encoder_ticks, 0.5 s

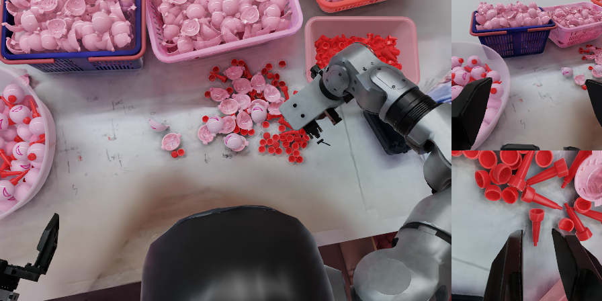R joints -66 -57 66 18 -2 -4 69, 279 -173 27, -8 15 -99, 90 43 0, 22. L joints 12 18 78 -42 -22 50 -83, 155 279 189, 89 -36 -28, -37 -93 2, 82. Camera 114 10 725, 16 -2 -99, -15 -99 0
1293,1401,2805,2250,2026,2005,2836,22,2182,2258,2931,1569,1796,2617,1100,82

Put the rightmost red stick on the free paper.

1300,1429,2816,2290,2009,1995,2815,1,2182,2258,2931,1569,1796,2617,1100,82
